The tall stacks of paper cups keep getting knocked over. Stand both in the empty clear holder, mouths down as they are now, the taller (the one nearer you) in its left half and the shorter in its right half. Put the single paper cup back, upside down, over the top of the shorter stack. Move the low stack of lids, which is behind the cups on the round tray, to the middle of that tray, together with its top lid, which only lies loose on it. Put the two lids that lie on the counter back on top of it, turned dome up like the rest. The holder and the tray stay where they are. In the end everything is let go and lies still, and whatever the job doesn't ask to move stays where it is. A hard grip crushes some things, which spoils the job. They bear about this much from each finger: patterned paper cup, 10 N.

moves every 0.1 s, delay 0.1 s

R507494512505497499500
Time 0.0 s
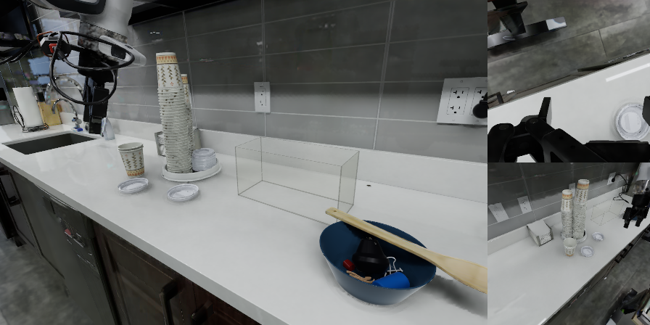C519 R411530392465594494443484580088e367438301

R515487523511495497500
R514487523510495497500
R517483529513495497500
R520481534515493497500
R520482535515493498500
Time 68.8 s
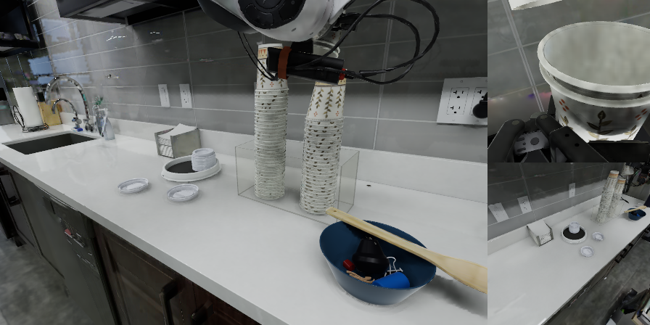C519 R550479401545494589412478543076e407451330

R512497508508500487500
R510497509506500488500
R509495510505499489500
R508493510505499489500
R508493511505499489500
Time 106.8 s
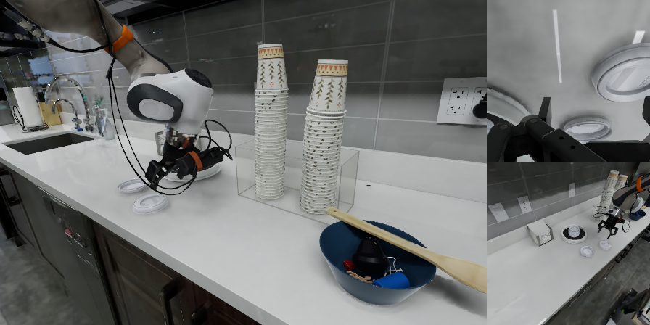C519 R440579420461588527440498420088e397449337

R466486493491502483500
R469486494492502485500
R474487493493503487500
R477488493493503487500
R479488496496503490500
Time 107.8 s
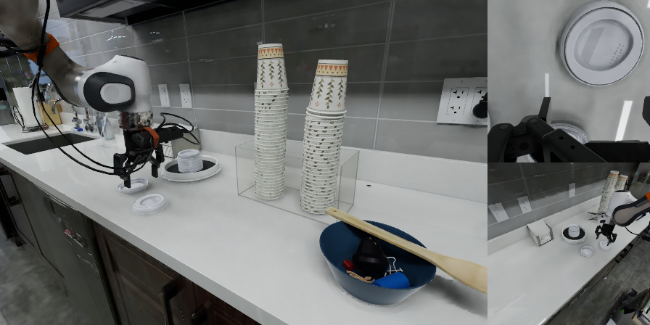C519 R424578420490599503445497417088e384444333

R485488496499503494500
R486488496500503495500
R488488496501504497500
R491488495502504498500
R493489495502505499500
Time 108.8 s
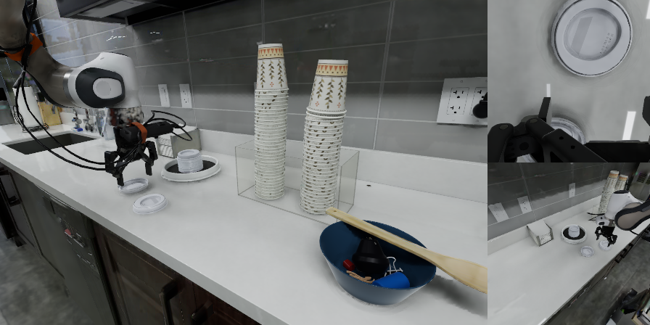C519 R420576419497600501443499418088e382443331

hold
R501502501
R502503502
R502503502
R502503503
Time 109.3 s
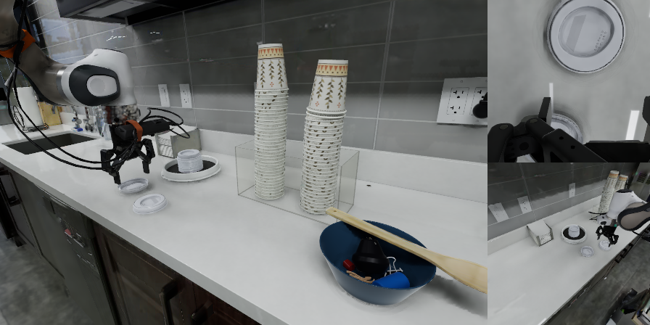C519 R419574419497600502442500418088e381442328

R502503503
R502503503
R502503502
R502502502
R502501503
R502500503
R502499503
R502499502
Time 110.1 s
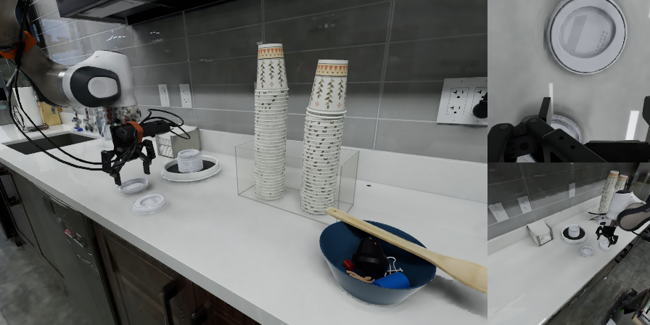C519 R419575419497600502443500418088e381442329

hold
hold
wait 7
R500514498
R501528497
R502541497
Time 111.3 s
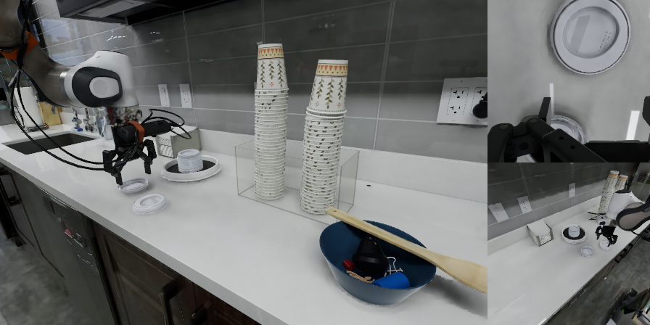C519 R419576419497600501442500418088e382443330

R504548498
R503539498
R502531499
R502522499
R503516500503500500500
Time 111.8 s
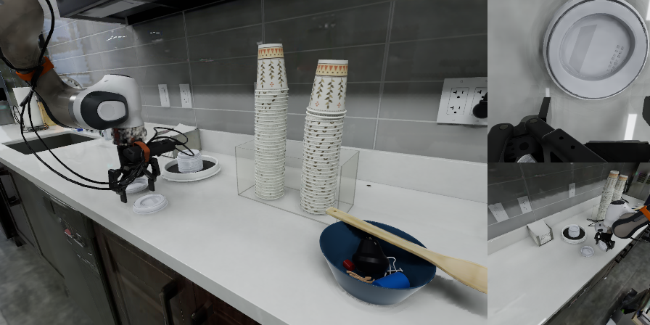C519 R421589418497600499443498418088e385447339

R503514499503500500500
R506510496503500500500
R508507495503500500500
R507504495503500501500
R506502495503500501500
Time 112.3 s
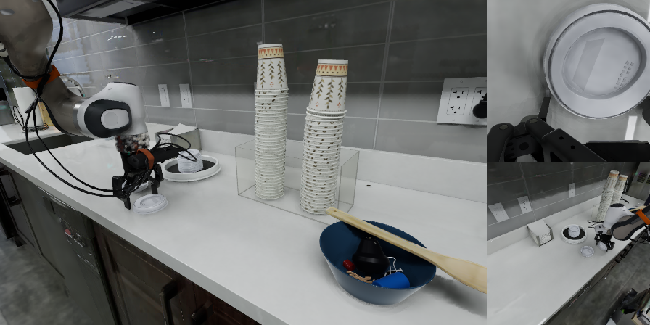C519 R423594417498600499443498418088e387448341

R505501495503500501500
R505501495503501500500
R503501495
R503502495
R502503495
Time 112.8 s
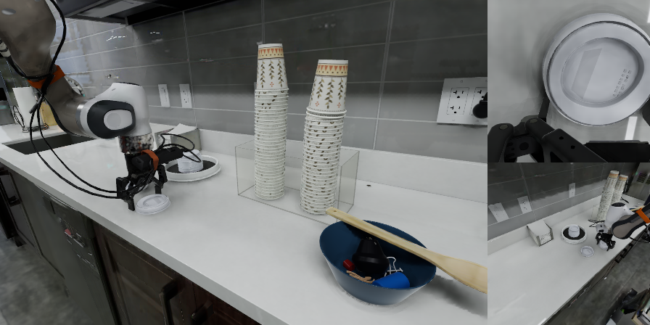C519 R426594415497600499443498418088e388448341

R501503495
R499503496
R498503497
R497503497
R497503497
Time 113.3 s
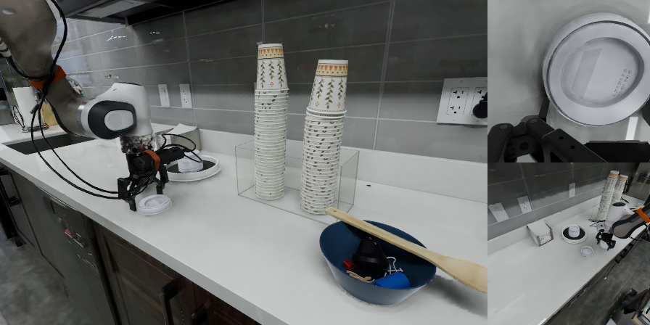C519 R427594415498600500443499418088e388448341

R497502497
R497502496
R497502496
R497502496
R497502496
R497502496
R497502496
R497502496
R497502496500500501495
R497502496500500501495
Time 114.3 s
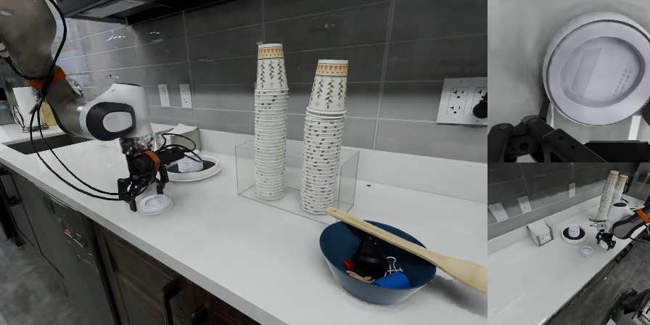C519 R428594415498600502443500418087e388448340

R496502496
R497503496
R497503496
R497503496
R497503496
R497503496
R497503496
R497503496
R497493497
R498483498
R499472498
R499462499
R499465499
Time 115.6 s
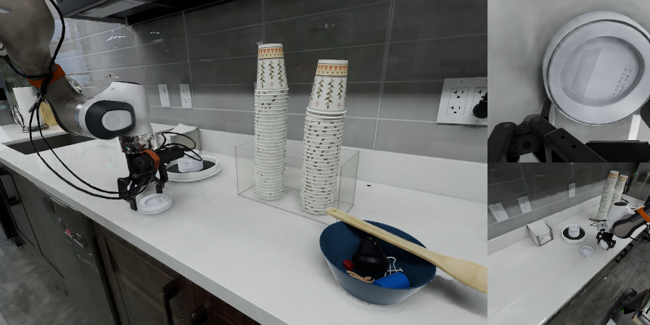C519 R428592415497600502443500418085e388447339

R499472499
R499481498
R499488497
R499491497
R499492498
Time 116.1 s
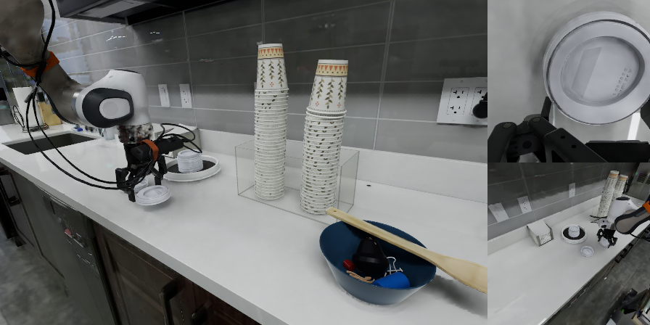C519 R427586415497600503443500418085e386445335

R500493500
R501495500
R501497501
hold
hold
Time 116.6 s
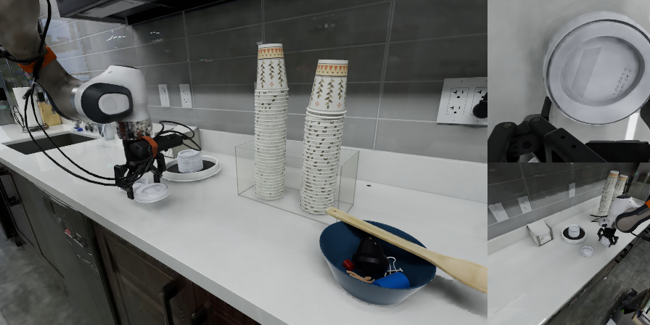C519 R427584415497600502443500418085e385445334

R500502501
R500502501
R500502501
R500502501
R500502501
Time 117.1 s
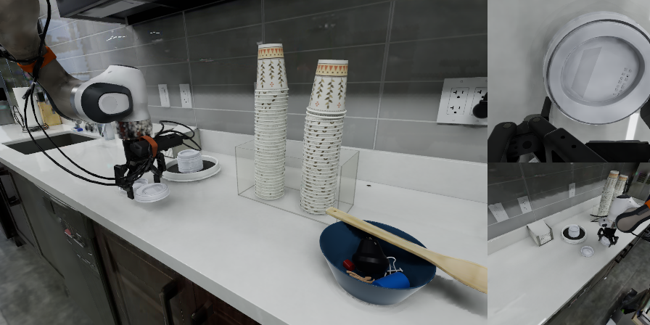C519 R427584414497600502443500418085e385445334

R500502502
R500502501
R500502501
R501502501
R501502501
R503496515499495500500
R505490529499490500500
R505488534499488500500
R506487540498485501500
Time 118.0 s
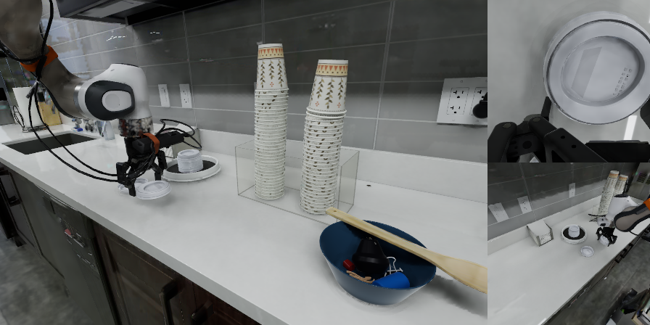C519 R428582418498600501446499416084e385445335

R506487543498483502500
R507487546498481502500
R505491538498484502500
R506492539499484502500
R506492542499484502500
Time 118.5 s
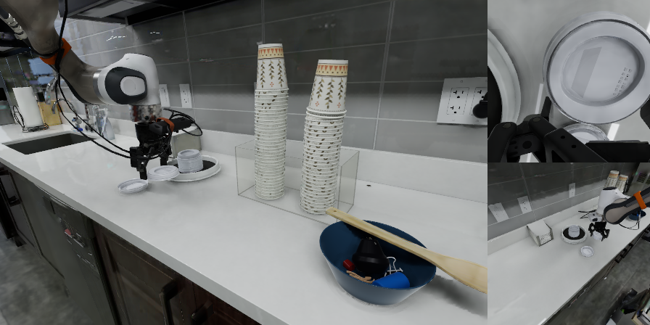C519 R431576432497600498461497408084e387449342

R506490547499483502500
R505492540500486502500
R505493542500486501500
R506494544501486500500
R506493548501485500500
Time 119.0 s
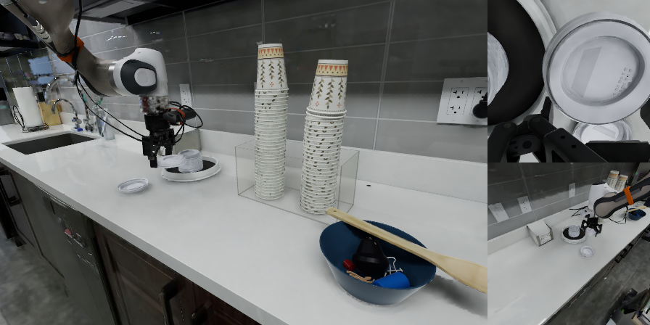C519 R433572445498600497476497403084e390454349

R504496541501487501500
R505496543502487501500
R506497544503487500500
R507496546503487500500
R505497541503488500500
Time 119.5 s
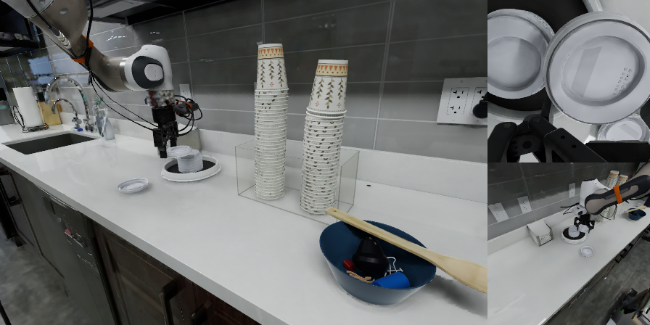C519 R436569460501600499489499401084e392460357

R504498537502489500500
R504499532502491501500
R503500527502492501500
R502500524502493501500
R501500520501493501500
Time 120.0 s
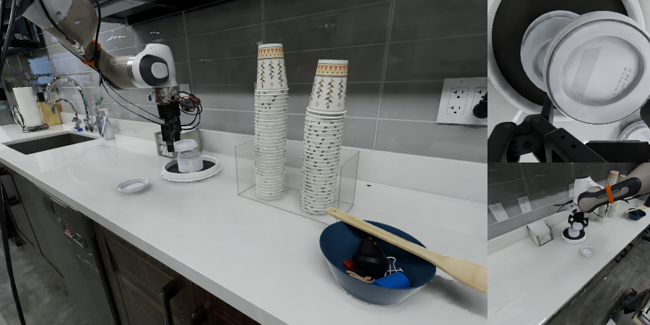C519 R438567471503600502497502400084e393466363

R500500517501494502500
R499500516501494502500
R499501515501494502500
R499501514501494502500
R499502512501495502500
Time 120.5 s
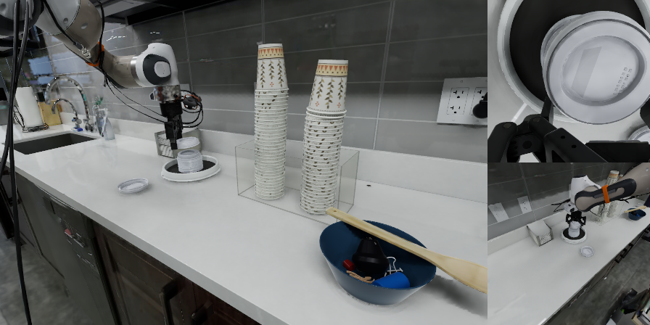C519 R439566475504600503501503400084e394470365

R498502509501496502500
R498502507501496502500
R497502505501496502500
R497502504501496502500
R496502503501497502500
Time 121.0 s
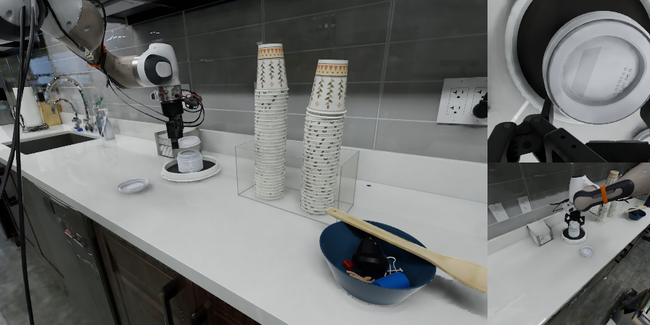C519 R440566477504600503503503400084e395471367

R496502503501497502500
R497502503501497502500
R499502502
hold
hold
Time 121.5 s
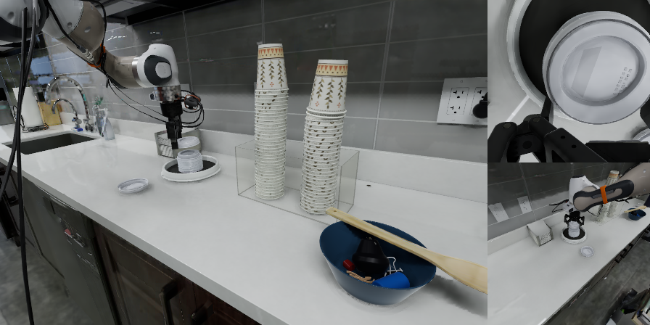C519 R439566478503600503506503400084e395472367

hold
hold
R498499501
R498500501
hold
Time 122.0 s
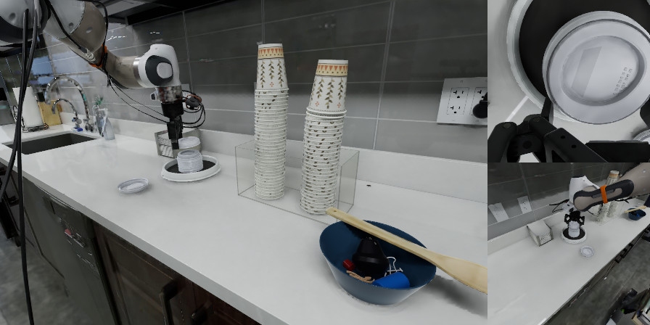C519 R439567478502600504506504400084e395472367

hold
hold
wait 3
R500506500
R501511500
R501511501
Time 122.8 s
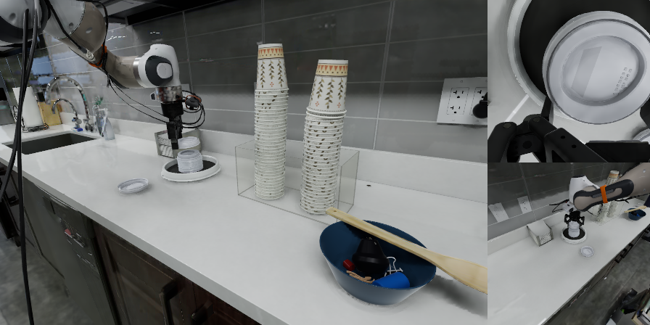C519 R439567478502600504506504400084e396472367

R501513500
R501512500
R501512500
R501508499
R501508499
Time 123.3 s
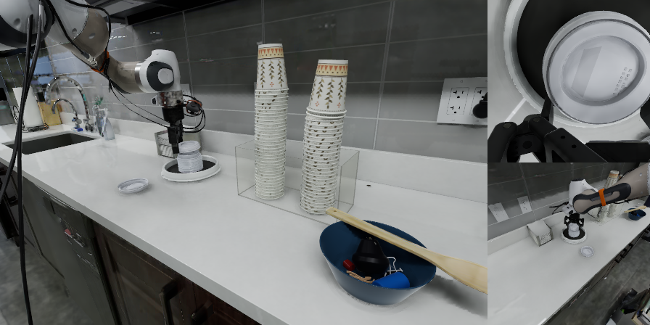C519 R439571478501600504506504400084e396474368

R501509499
R501510499
R501509498
R501507498
R501504498
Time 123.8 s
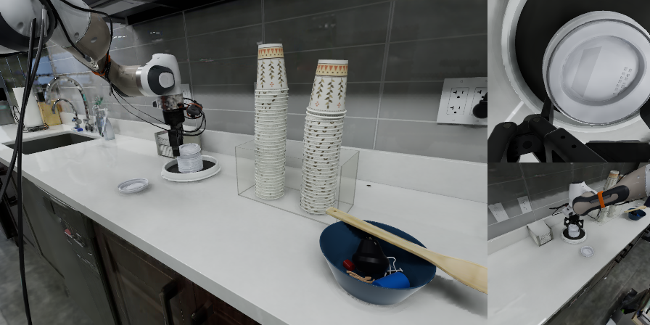C519 R439574479501600504506504400084e396475368

R501502497
R501501497
R501501497
R501501497
R500501497
R500500497
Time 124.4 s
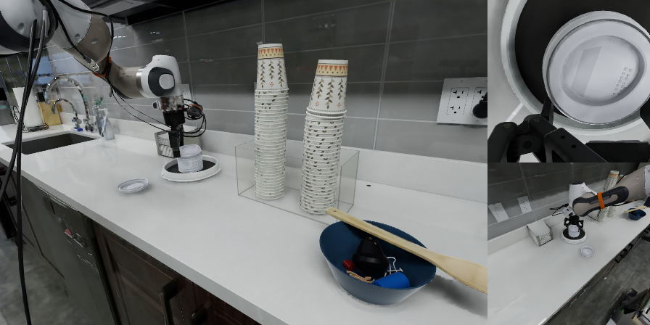C519 R439575479502600504506504400084e396475369

R499499498
R499498498
R498497498
R498497498
R499497498
R499498499
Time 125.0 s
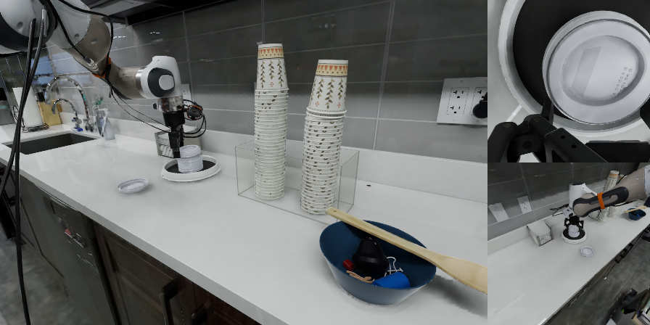C519 R439575478502600504506504400084e396475369

R500499499
hold
hold
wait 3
R500500501500501500504
hold
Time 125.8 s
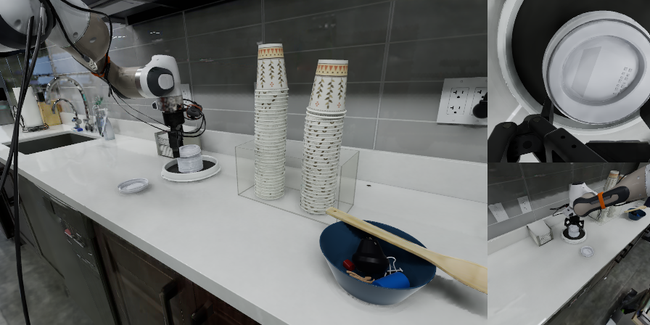C519 R439575478502600504506504400084e396474368

hold
hold
hold
hold
hold
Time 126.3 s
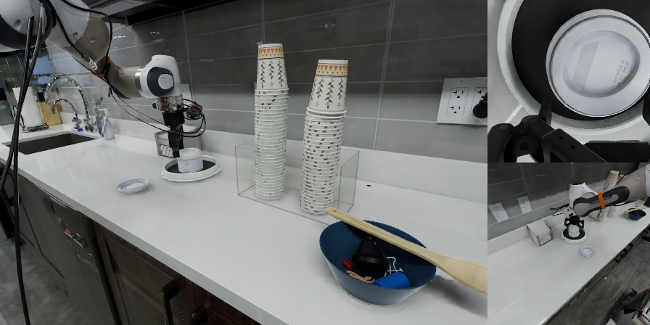C519 R439575478502600504505504400088e396474368

hold
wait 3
R495485500
R490470500
R490464499499500493500
R491463496497502487500
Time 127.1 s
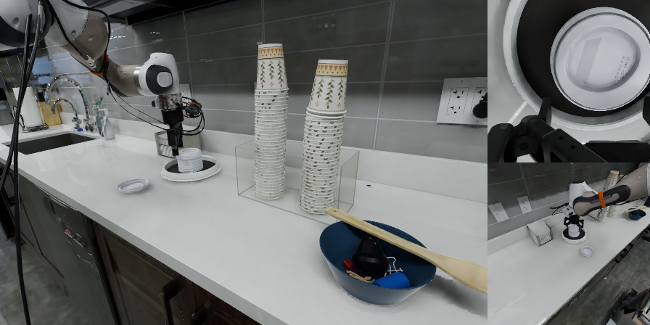C519 R438571479503600505505505400088e394473368

R494475492495503480500
R495488487494504476500
R490500480494505475500
R486506475495505474500
R479508469496504474500
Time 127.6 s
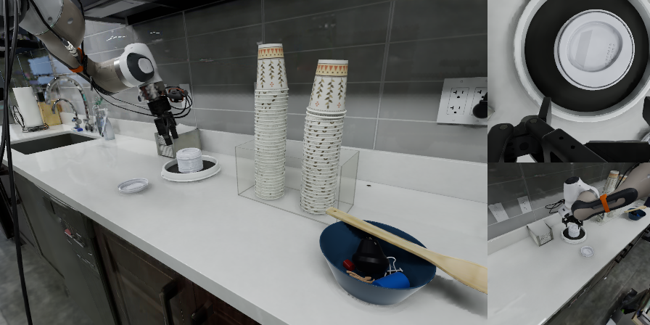C519 R434563479527596501500501400088e385468367

R473508464497503475500
R476505469499502481500
R475504467499502483500
R475504466500502483500
R475504465500501483500
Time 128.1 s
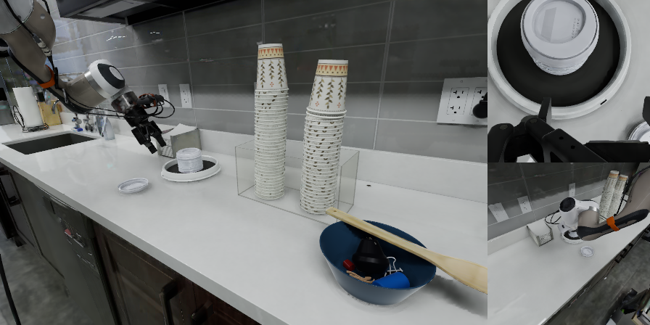C519 R424567470552586495494497400088e373463365

R471505463499501482500
R468504461499501482500
R469503461498501482500
R469502461499501481500
R469500462499501480500
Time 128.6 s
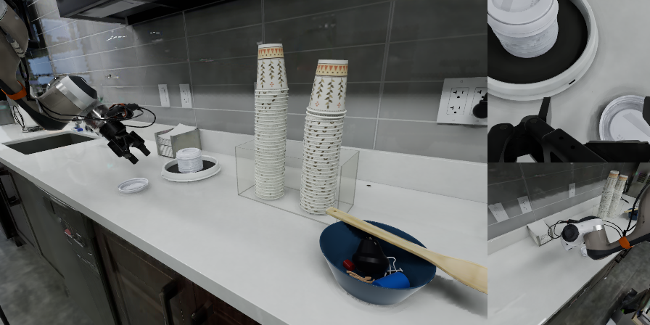C519 R412571458568573492491498400088e364460361

R470500464499501480500
R470500465499500480500e481499495
R472499468499499481500e482501497
R475500473500499482500
R480500480500499485500
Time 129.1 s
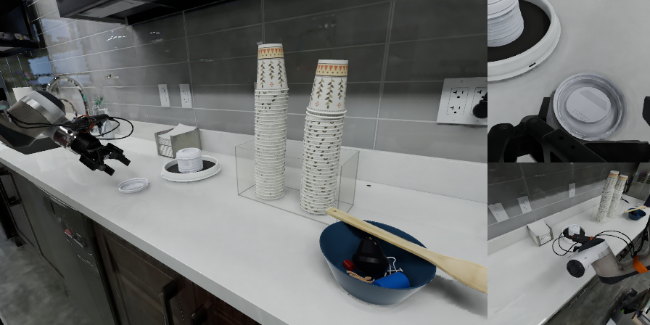C519 R399574444582557490489498401088e355460360

R483500485500498487500
R486500490500498488500
R489500493500498489500
R491499495500498490500
R492499497500498491500
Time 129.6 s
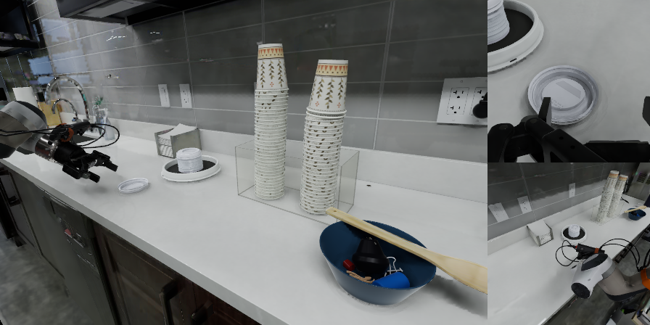C519 R392575437588547489488499401088e350461359

R493498498500498492500
R493498499500498493500
R493498499500498493500
R493498499500498493500
R495498500500498494500
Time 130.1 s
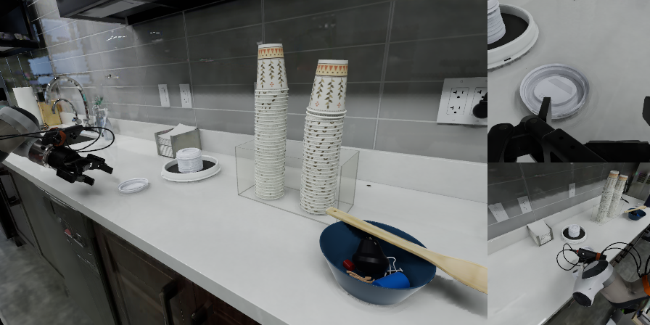C519 R389576434590542489488500401088e347462360

R497498502500498495500
R498497504500498496500
R499496505500498496500
R499496505500498496500
R499498505500499497500
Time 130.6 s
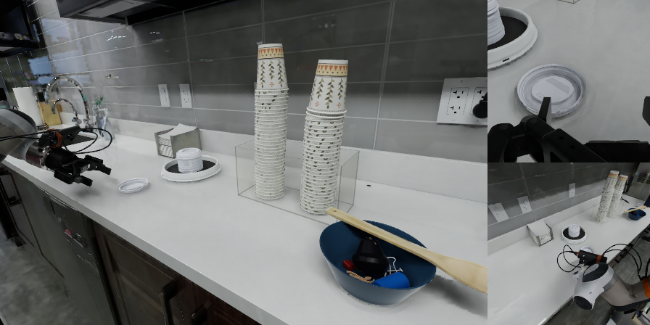C519 R389576434591539490489500401088e346463360

R499500504
R501501504
R501500504
R501500503
R500500502
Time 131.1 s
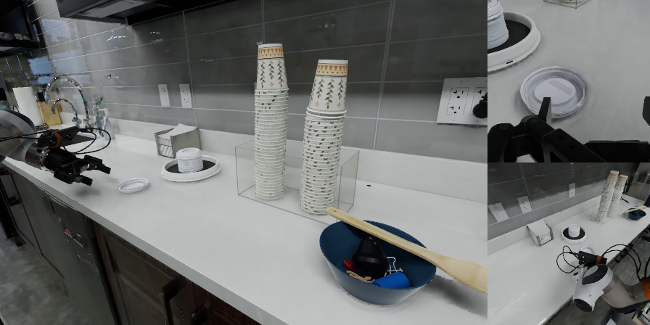C519 R388575435592537490490500401088e346464361

hold
hold
hold
hold
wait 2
R514504498500500500460
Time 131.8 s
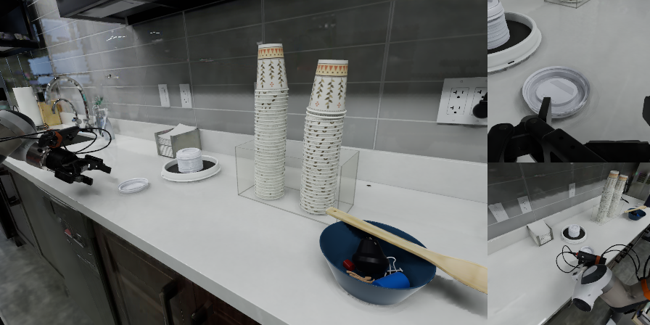C519 R388575435592537490489500401088e347464361

R527507497500500500460
R538511496500499500460
R542513495500499501461
R538514495501499502471
R525511495501498502481
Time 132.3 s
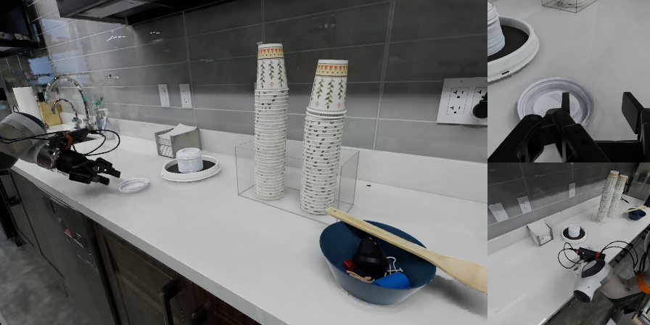C519 R398577434593536489488499401049e349465363

R517512496501498502492
R511514497502498502500
R510515498502498502500
R510515498502498502500
R510514498502498502500
